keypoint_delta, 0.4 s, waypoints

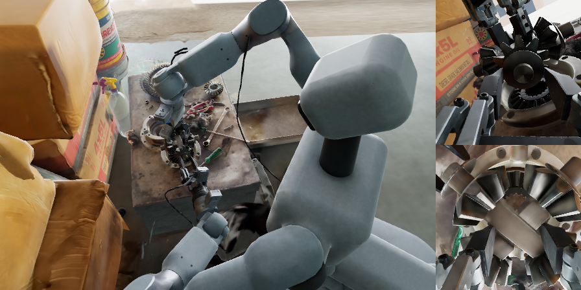R -154 884 694, 0 100 0, -92 0 39, 44. L -124 886 620, -37 0 93, 84 43 33, 42. Camera 1016, 0 79 61, 100 0 0

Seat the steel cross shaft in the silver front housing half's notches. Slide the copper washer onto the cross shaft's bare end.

R500500500460500517541500483 L495500510495497497507503502
